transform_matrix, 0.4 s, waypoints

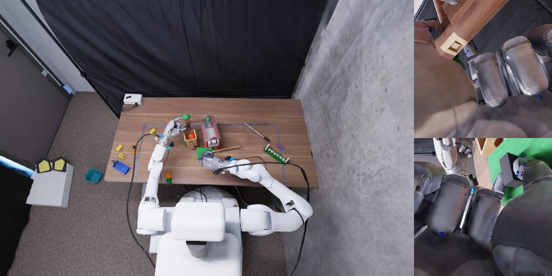R 409 2 222, 83 21 -52, 4 -95 -32, 12, tips -52 -152 231, -51 -171 231, -28 -145 135, -6 -146 132, 13 -153 122. L 618 122 255, 22 -97 -13, 97 23 -5, 30, tips -70 147 217, -71 188 219, -37 152 123, -16 154 122, 3 162 113. Camera -103 -32 1455, 46 2 -89, 1 -100 -2
right matrix: 0.555 0.036 0.831 0.409 -0.248 -0.947 0.206 0.002 0.794 -0.320 -0.516 0.222; gripper: 0.012; thumb: -0.052 -0.152 0.231; index: -0.051 -0.171 0.231; middle: -0.028 -0.145 0.135; ring: -0.006 -0.146 0.132; little: 0.013 -0.153 0.122
left matrix: -0.083 0.972 0.220 0.618 0.117 0.228 -0.967 0.122 -0.990 -0.054 -0.132 0.255; gripper: 0.030; thumb: -0.070 0.147 0.217; index: -0.071 0.188 0.219; middle: -0.037 0.152 0.123; ring: -0.016 0.154 0.122; little: 0.003 0.162 0.113

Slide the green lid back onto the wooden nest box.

right matrix: 0.527 0.070 0.847 0.432 -0.138 -0.976 0.167 0.055 0.839 -0.205 -0.505 0.221; gripper: 0.000
left matrix: -0.084 0.971 0.223 0.620 0.117 0.232 -0.966 0.125 -0.990 -0.055 -0.133 0.255; gripper: 0.000; ring: -0.016 0.154 0.121
